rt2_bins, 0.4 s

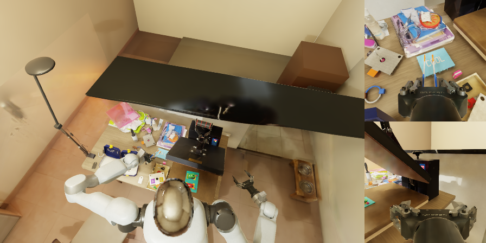R 305 -452 189, 89 38 -26, 39 -92 -1, 102. L 493 195 69, 46 -38 -80, -67 -74 -3, 35. Camera -101 -20 1455, 56 -2 -83, -2 -100 1

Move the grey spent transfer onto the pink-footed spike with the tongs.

0 128 128 128 128 128 128 0 136 141 123 119 123 178 179
